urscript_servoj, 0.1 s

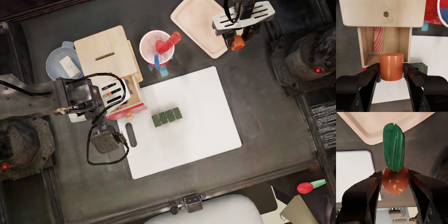R joints -37 -10 41 15 67 47, 96 -252 102, -27 1 -96, 0 -100 -2, 38. L joints 1 -6 24 4 60 85, 23 113 152, 7 -20 -98, 6 -98 20, 34. Camera -108 -5 702, 11 0 -99, -28 -96 -3
servoj([-0.6400, -0.1709, 0.7171, 0.2578, 1.1769, 0.8227]) # right
rq_move(111) # right
servoj([0.0098, -0.1091, 0.4273, 0.0736, 1.0424, 1.4772]) # left
rq_move(126) # left

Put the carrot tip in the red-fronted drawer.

servoj([-0.7602, 0.0149, 0.5560, 0.2367, 1.1984, 0.7224]) # right
rq_move(255) # right
servoj([0.0644, -0.1007, 0.4572, 0.0492, 0.9990, 1.5348]) # left
rq_move(255) # left
